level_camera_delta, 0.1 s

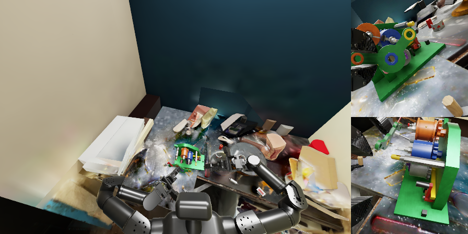R 244 1043 471, -69 71 16, 72 69 7, 69. L 17 1055 475, 46 46 76, -63 77 -8, 19. Camera 1192, 0 71 70, 100 0 0

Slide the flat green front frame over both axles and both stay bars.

R500500500500500500501 L510499496509498502481
